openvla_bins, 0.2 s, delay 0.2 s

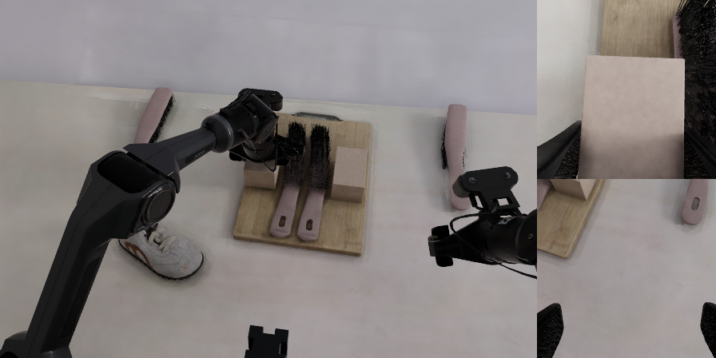R 292 88 835, -10 9 99, 98 -13 11, 93. L -11 -43 1102, 8 25 97, 99 12 -11, 60. Camera 885, 0 -64 -77

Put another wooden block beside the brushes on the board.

128 128 128 128 128 128 241 128 128 128 128 127 128 47
